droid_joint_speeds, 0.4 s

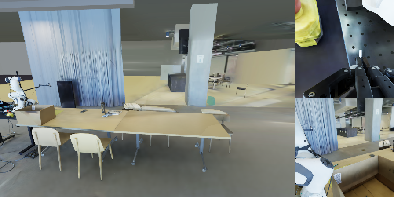R joints -48 2 13 -170 -19 139 -9, 113 -127 113, -54 11 -84, 17 99 2, 5. Camera 2949 -2300 1130, -14 95 -27, 99 14 0

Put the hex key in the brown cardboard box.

[-0.11, -0.18, -0.19, 0.47, -0.03, -0.57, -0.40, 1.00]
